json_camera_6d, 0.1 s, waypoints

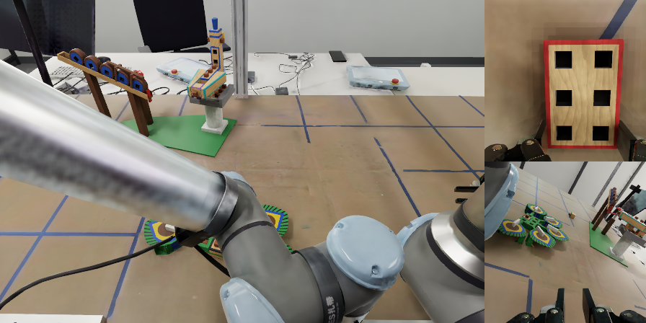R 435 66 536, -90 2 44, 13 -94 32, 20. L 136 320 497, 1 74 67, -50 -57 65, 64. Camera 587, -1 -75 -67
{"right": {"position": [0.435, 0.066, 0.536], "rotation": [-0.415, -0.347, -0.841, 0.135, -0.938, 0.320], "gripper": 0.020}, "left": {"position": [0.136, 0.320, 0.497], "rotation": [-0.867, 0.342, -0.363, -0.499, -0.573, 0.650], "gripper": 0.064}}

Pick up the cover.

{"right": {"position": [0.436, 0.066, 0.536], "rotation": [-0.414, -0.348, -0.841, 0.138, -0.937, 0.319], "gripper": 0.021}, "left": {"position": [0.137, 0.305, 0.483], "rotation": [-0.867, 0.344, -0.360, -0.498, -0.574, 0.650], "gripper": 0.024}}
